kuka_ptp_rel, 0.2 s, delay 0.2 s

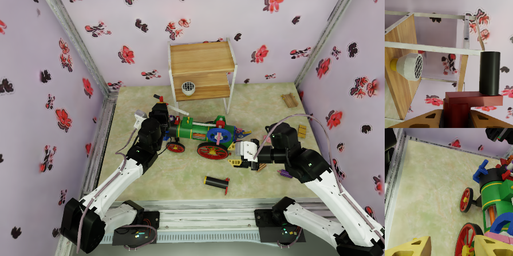R joints 34 52 63 -45 -37 -44, 162 -80 309, 22 86 -46, 94 -7 32, 31. L joints -31 66 48 14 -22 -95, 373 163 319, 99 -13 -8, 9 5 100, 18. Camera -129 44 961, 53 1 -85, -1 -100 -2

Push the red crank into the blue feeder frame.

R: PTP_REL {A1 2.27, A2 3.56, A3 0.19, A4 6.74, A5 3.84, A6 -4.61}
R: GRIP(31.7)
L: GRIP(0.0)
